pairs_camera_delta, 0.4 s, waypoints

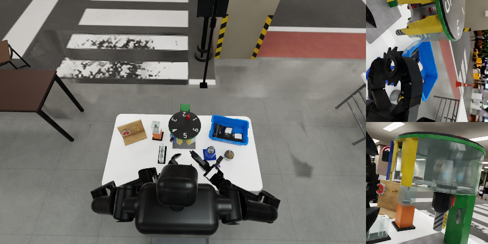R 59 214 1322, -68 -62 38, 12 42 90, 72. L 29 248 1289, 66 -39 64, 70 62 -36, 93. Camera 1473, 1 -51 -86

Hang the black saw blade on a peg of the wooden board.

R: position x=-10 y=+5 z=+0 rotation rx=-3.9 ry=-5.1 rz=+2.1 grip=-14 | L: position x=+0 y=+0 z=+0 grip=-1
